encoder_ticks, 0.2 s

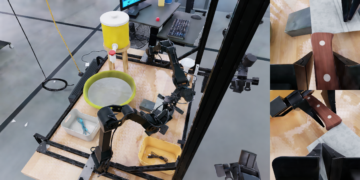R joints 36 140 107 -27 45 54, -220 65 54, 38 69 -62, 87 -49 0, 0. L joints -41 102 46 -4 -38 -19, -165 123 45, 20 -69 -69, -94 7 -34, 26. Camera -287 757 971, 23 -65 -72, -95 -33 -1
2460,3643,3263,1742,2562,2662,0,1580,3214,2571,1999,1619,1835,26

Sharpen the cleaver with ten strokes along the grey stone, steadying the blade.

2460,3643,3263,1743,2562,2664,0,1580,3214,2571,1999,1619,1835,0
